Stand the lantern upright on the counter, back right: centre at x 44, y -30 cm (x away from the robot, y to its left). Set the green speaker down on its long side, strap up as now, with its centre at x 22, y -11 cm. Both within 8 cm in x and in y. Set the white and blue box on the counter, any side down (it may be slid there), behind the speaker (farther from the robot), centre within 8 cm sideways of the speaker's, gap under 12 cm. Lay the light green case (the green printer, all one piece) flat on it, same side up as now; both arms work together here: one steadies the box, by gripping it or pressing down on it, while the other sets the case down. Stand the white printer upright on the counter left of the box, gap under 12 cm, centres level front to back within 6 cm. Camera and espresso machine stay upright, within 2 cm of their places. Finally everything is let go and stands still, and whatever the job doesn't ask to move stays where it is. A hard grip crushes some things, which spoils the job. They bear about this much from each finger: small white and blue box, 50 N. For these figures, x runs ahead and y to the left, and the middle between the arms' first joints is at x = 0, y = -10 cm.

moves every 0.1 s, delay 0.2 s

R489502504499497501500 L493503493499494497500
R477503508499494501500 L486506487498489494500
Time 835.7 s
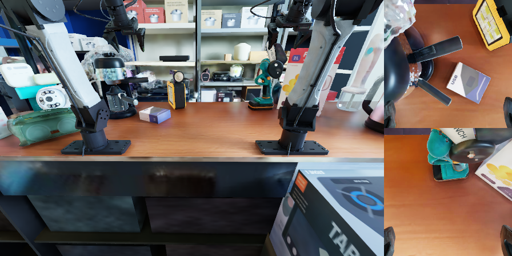C525 R587495428501588547600499500098 L436497429501589546600499499098

R457506515498488502500 L472511476497478490500
R444508520498486502500 L464513468496470487500
R435508525499485502500 L459517463497464485495
R432507528500487502500 L459519463498461484495
R430504529502489501493 L460521464499459484491
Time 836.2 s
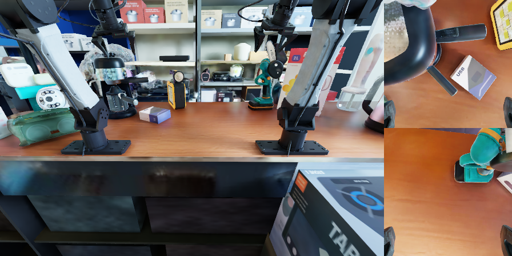C525 R572498432491590543599502516098 L426501421499590543597491523097

R430501530504491501493 L462521466500458485493
R430499530507493501491 L464521468501458487491
R430499530508495502494 L466521470502459489493
R429500529509498502492 L467520472504459491491
R429500529509499502495 L467519473506458492494
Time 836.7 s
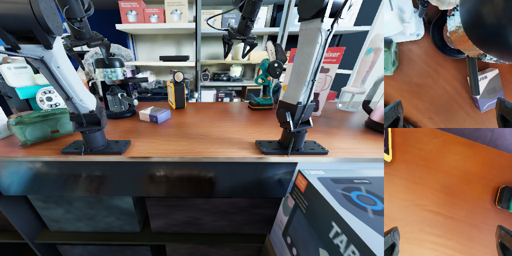C525 R540504442482590539593503536088 L407510405490592539564477573082

R429500529510501503493 L467519473506458493491
R429500531512502504495 L468519472506458494493
R429501530513504505494 L470518470507459496491
R429502530514505505500 L472518468507459497494
R433503528515505505500 L474518467508459499500
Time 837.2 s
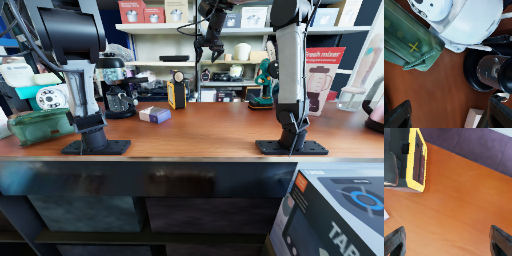C525 R508509452476585547591502542077 L393518391474590534509467594067

R437503527515505504500 L475518466509459500500
R452501522513505503500 L478517466510461502500
R463498519512505503500 L481516466510463504500
R480493514509504502500 L486513474508471505500
R491488510507504502500 L490510480506478504500
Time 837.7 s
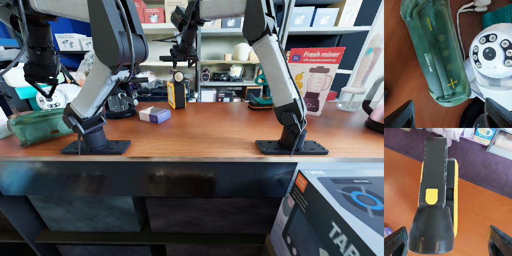C525 R482515461473576559591500541075 L382526376456587523456457579063

R496487507506503502500 L494505489504487503500
R496487506505502502500 L497502495502493501500
R495489505504501502500 L498500499502497501500
R494489504504501502500 L498499499
R495492503503500501500 L498499500
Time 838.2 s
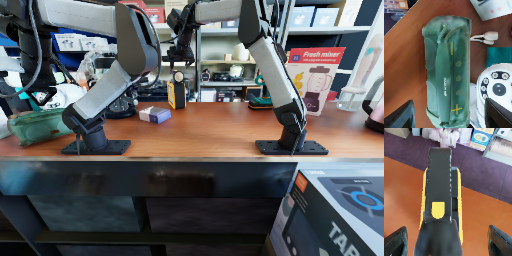C525 R479515463475574563592499538075 L379529370448583517441450564063

R496497502 L498499500
R498500501
hold
hold
hold
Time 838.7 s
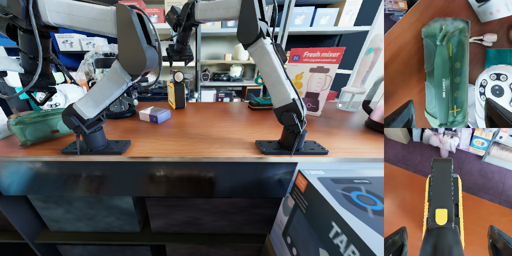C525 R478512464475572565593499538075 L378529370447583517441449563063

R494505508501499501500 L500510502499500499500
R488511516502499502500 L500520504498501497500
R489518518 L499526506497501496500
R494523517 L497525505497500497500
R496520516 L495523504497499498500
R496515516 L494522503497498498500
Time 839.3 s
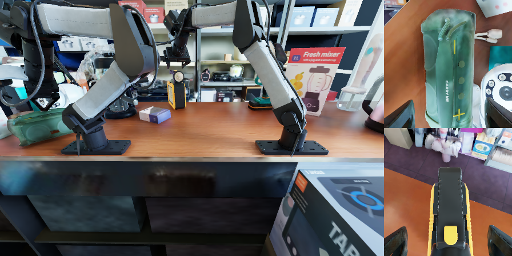C525 R474516468473569567593500538075 L378535372448584519441450563063

R498513517 L494522503497498498500
R499515518 L494522503497498497500
R501511514 L494522503497499497500
R503506508 L494521503497499498500
R503501505 L497515501497499498500
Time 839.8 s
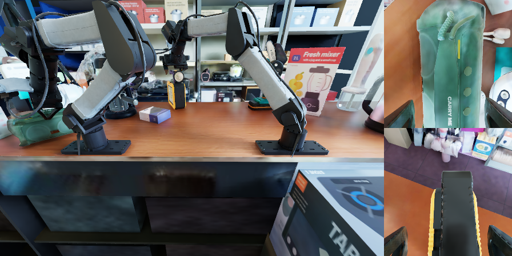C525 R470523473473569567593499538075 L374543375448583518441449563063

R503498504 L500509499497499498500
R503499504500498501460 L500504498497500499500
R504501503499498500460 L500503499
R505502502499499499460 L500503499
R503503499499499499465 L500503499
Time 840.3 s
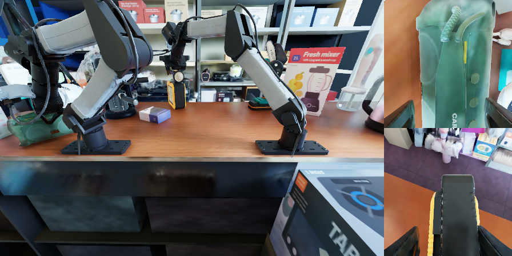C525 R470523474472569567592500538044 L373547376449584517440450562063

R501503497499499499473 L500502499
R501503497499499499473
R501503497499499499473
R501503497 L500500500500500500460
R501503498 L500500500500500500460
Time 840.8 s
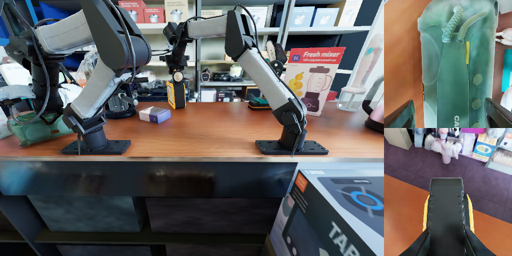C525 R471523475472569567592500539028 L373547376449585516440452564063

R501503498 L500500500500500500460
R501503498 L500500500500500500476
R501503498 L501500500500500499481
R500503498 L501500500500500499481
R500502498 L501500500500500499481
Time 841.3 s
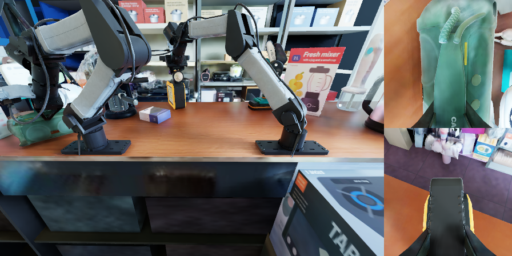C525 R471523475472568567592500539028 L373547376449585516440452564019

R500502499
R500502499
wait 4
R500494499
R501487498
R503478492 L501492499
R503470488502501502490 L501484499
R504466487503502503490 L505472496
